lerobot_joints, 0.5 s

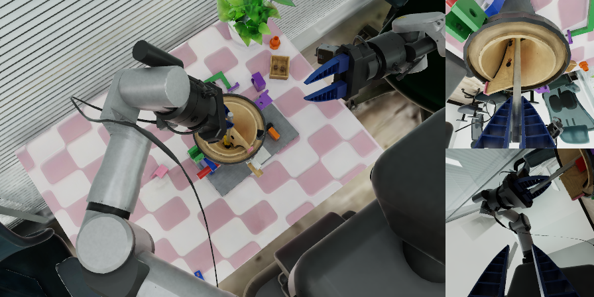R joints -36 -71 70 -82 -17 -78 71, 313 -135 311, 14 97 19, -53 24 -82, 34. L joints -80 47 -66 -78 113 77 -16, 379 20 234, -23 -45 -86, 89 -46 1, 12. Camera 153 208 1120, 20 -15 -97, -59 -81 0
{"right_j1.pos": -35.8, "right_j2.pos": -71.4, "right_j3.pos": 69.6, "right_j4.pos": -82.2, "right_j5.pos": -16.9, "right_j6.pos": -78.2, "right_j7.pos": 70.6, "right_grip.pos": 33, "left_j1.pos": -80.2, "left_j2.pos": 47.3, "left_j3.pos": -65.6, "left_j4.pos": -78.2, "left_j5.pos": 113.2, "left_j6.pos": 76.8, "left_j7.pos": -15.8, "left_grip.pos": 12}

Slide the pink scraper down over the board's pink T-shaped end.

{"right_j1.pos": -35.8, "right_j2.pos": -71.4, "right_j3.pos": 69.6, "right_j4.pos": -82.2, "right_j5.pos": -16.9, "right_j6.pos": -78.2, "right_j7.pos": 70.6, "right_grip.pos": 33, "left_j1.pos": -80.5, "left_j2.pos": 47.6, "left_j3.pos": -65.5, "left_j4.pos": -78.1, "left_j5.pos": 113.5, "left_j6.pos": 77.3, "left_j7.pos": -15.7, "left_grip.pos": 22}
